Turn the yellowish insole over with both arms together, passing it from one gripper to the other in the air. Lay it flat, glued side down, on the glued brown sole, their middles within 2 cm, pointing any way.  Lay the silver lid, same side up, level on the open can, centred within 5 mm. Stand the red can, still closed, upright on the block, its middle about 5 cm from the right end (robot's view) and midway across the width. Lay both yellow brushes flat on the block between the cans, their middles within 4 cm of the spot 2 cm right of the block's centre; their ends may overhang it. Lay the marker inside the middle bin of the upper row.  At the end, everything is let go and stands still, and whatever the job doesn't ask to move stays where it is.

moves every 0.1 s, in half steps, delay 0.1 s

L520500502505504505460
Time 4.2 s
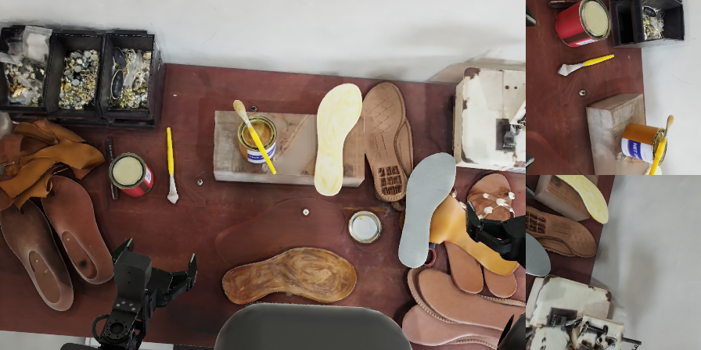C576 R595718296484558580598499520108e578711181 L458751279521558579597498476107e433688156

L539502505510506513460
L579504506517514522460e461518529
L610504511524520529460e455532546
L638506509528526533469
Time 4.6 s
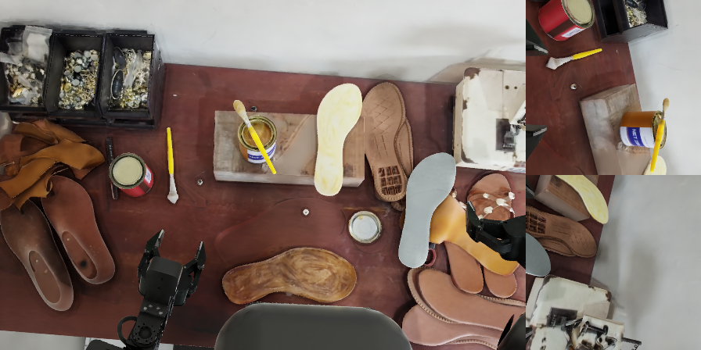C576 R595718296484558580598499520108e578711181 L467751280517553583594516471060e430691159

L649508512531526536481
L653508511531526536494
L651506512531526536500e534566578
L645506512531524536500e539562584
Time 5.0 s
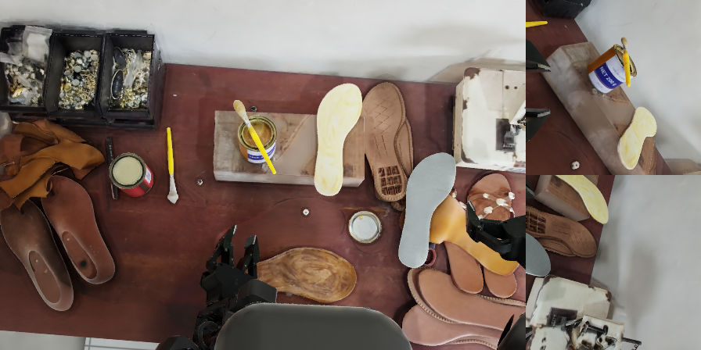C576 R595718296484558580598499520108e578711181 L495753283519538591578550463036e433702171

L641504513531524536500
L618502512526520531500
L596502508521516524500
L563504506514512516500e523522552
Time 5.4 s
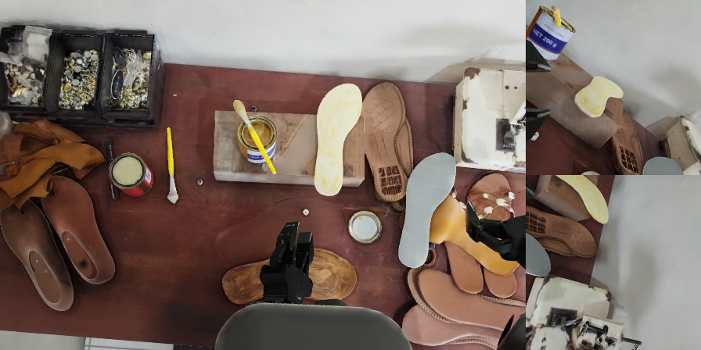C576 R595718296484558580598499520108e578711181 L520754285525524594557575466036e442711185

L541502505507508511500e508516545
L521498503505504505500
L508496501
hold
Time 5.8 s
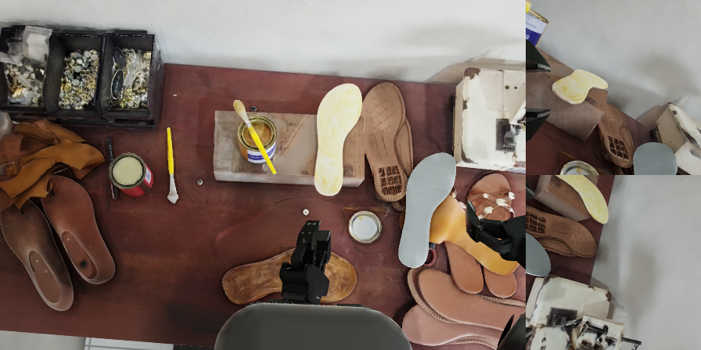C576 R595718296484558580598499520108e578711181 L527754286527521594550580467036e445714192

hold
L502502504505502507500
L503504508510502513500
L504510516515504524500
L504512520520504532500e508512549
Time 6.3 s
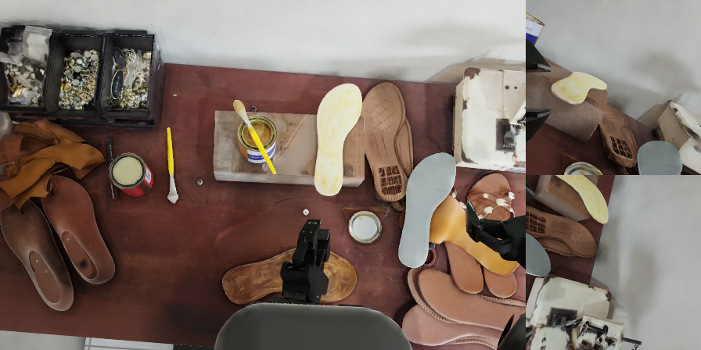C576 R595718296484558580598499520108e578711181 L527755287527519595544585471036e445715194

L508518529525506539500e514514563
L513518537530508547500
L517518552528506545500
L520518562523506539500
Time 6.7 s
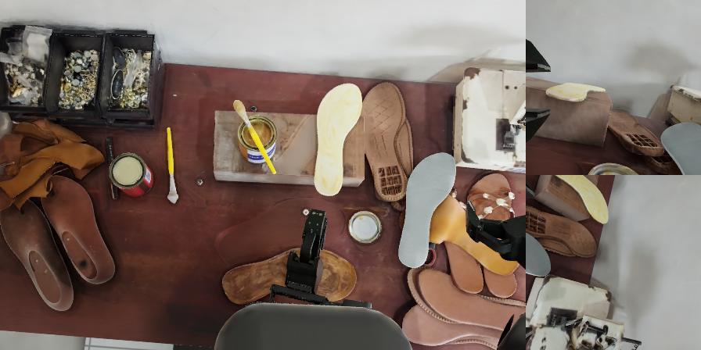C576 R595718296484558580598499520108e578711181 L529759293526509596515598487036e449717205

L518510564515504526500
L517506558508502513500e526498561
L513500543505502505500e516498548
L512494531
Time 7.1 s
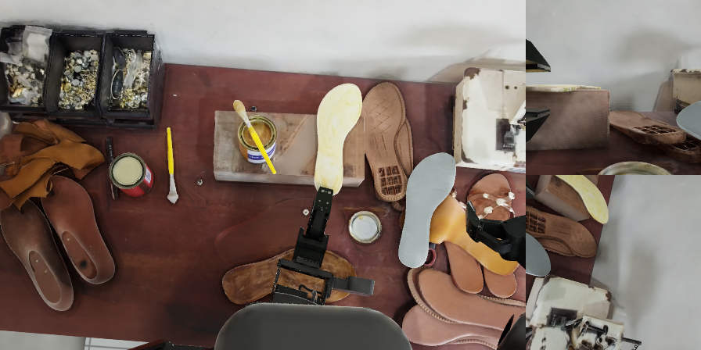C576 R595718296484558580598499520108e578711181 L532761305527504596499600496036e456717216

L506498513
L502498504
hold
hold
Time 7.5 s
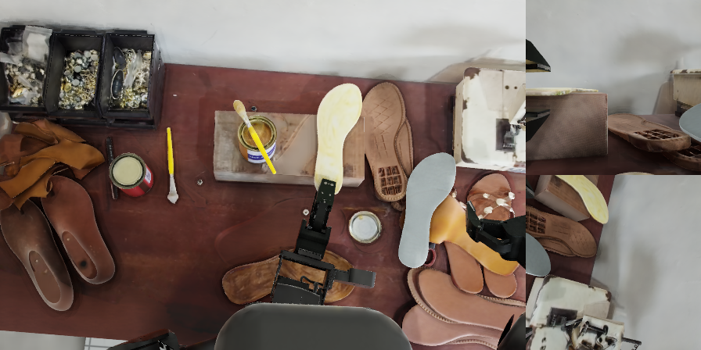C576 R595718296484558580598499520108e578711181 L533761308528503596498600497036e457717219

R500500500500500500472 L502500500500500500464
R500500500500500500472 L502500500500500500464
R500500500500500500479 L500498500500500500477
R500500500500500500495 L500500500500500500495
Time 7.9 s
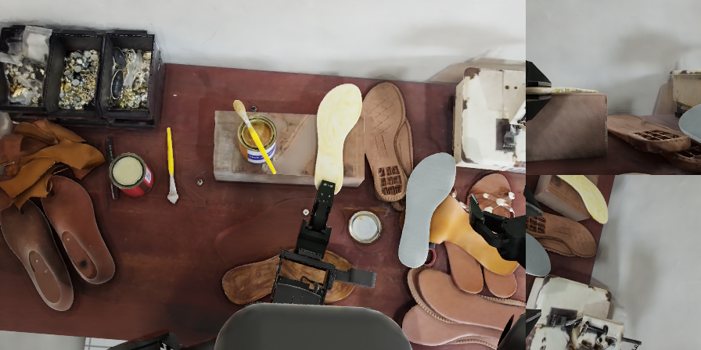C576 R595718296484558580598499520083e578711181 L533760308528503596498600497005e457717219

L500502500500500500495
L500502500500500500495
hold
L501484496498500498495
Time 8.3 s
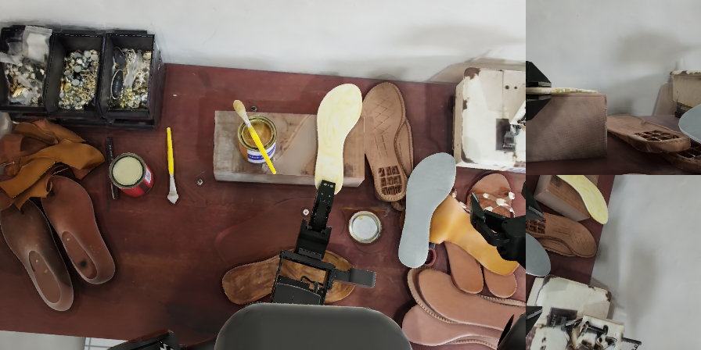C576 R595718296484558580598499520080e578711181 L533760308528503596498600498005e456717219

L503466492
L501450462490506483495
L498446434480510468495
R486500498505494495500e512486470 L484450434473512459495
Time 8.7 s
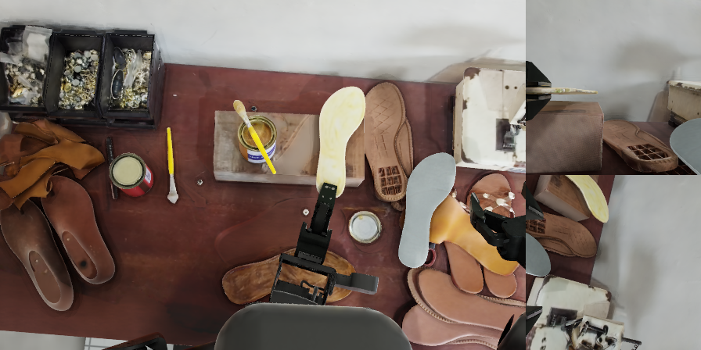C576 R595718296484558580598499520080e578711180 L533754303530507595506599491005e449717216

R471502496511486489500e512478448 L475452445468514454495e399488468
R450508484516476480500 L459452465468514450495e392478475
R427510483523466475500 L457452475467516448495
R410520477525460471500e533434407 L448456486468514450495
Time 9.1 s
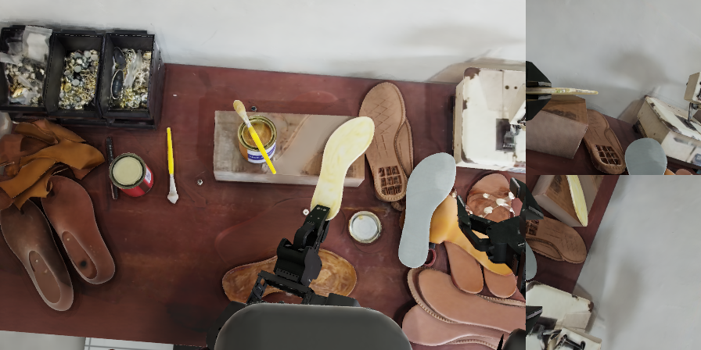C576 R587716296479550584593484532080e580706170 L528746292546518587536586464005e429714210

R404522474528458466500e561428426 L446458491468512450495
R396524471528454464500 L443460495468512450495
R396524471528454464500 L443462497468514450495
R396520475530454466500 L443464497468514452495
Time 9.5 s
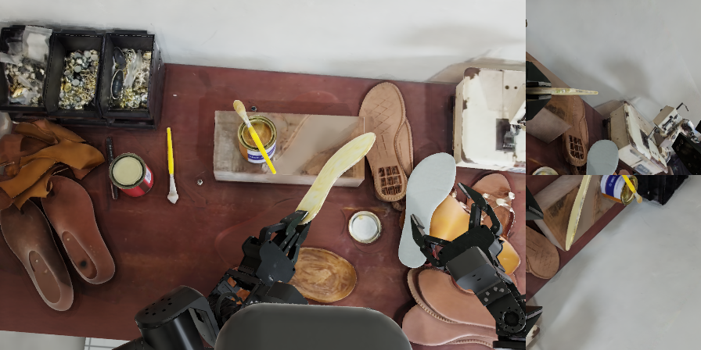C576 R568718292464537586571451551080e588695158 L518738289563519576559553439005e411705207

R398518476530454466500 L443466497466514452495
R399514478530454464500 L445470495466514452495
R399510482532454464500 L443472495468514452495
R403508484532454468500 L447474494468514454495
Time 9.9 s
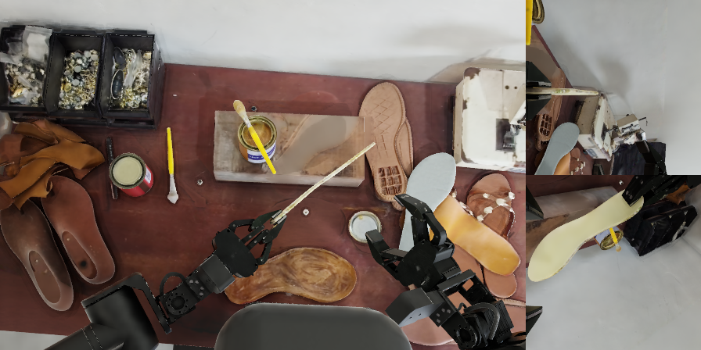C576 R546720287445530578536424554080e598693161 L508730287577510563563509423005e399696206

R409506485531456470500 L451478494469512460495
R426504489525466473500 L461482495476510467495e488486487
R438502492522472479500 L469486494480508472495e494492487
R457500493514480486500 L477490497485504480495
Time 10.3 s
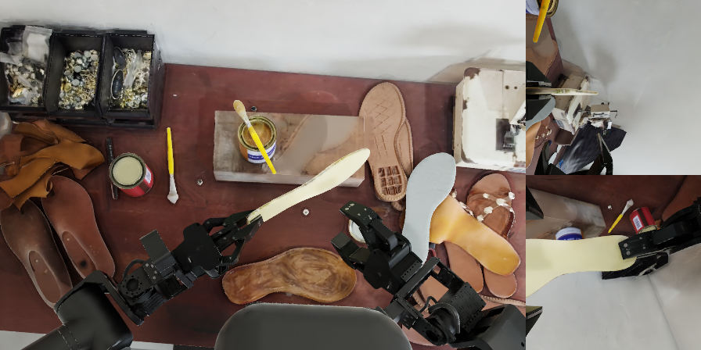C576 R529722284431528566503409542080e604696171 L499725286584499555552474419005e395692206

R473500495509488491500 L486494498493504489495
R486500498503494496500 L492498499
R494500499 L496500500
hold
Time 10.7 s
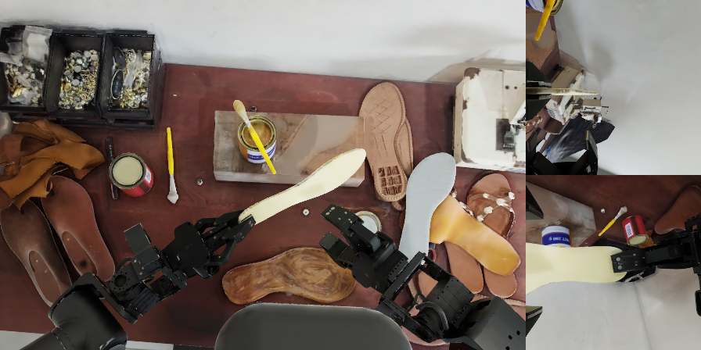C576 R525722284427529563495407537080e605697175 L497724285585495553548466419005e394691205

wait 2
R489504505500502500500
R478508515500504498500
R463512529500508498500
R452514538500510500500
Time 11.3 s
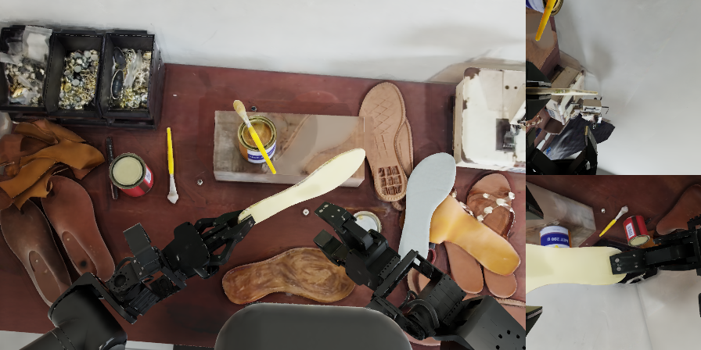C576 R521723286429530564495407537080e602700176 L496724285585495553548466419005e394691205

R450512536
R458510533
R473508528
R482506518
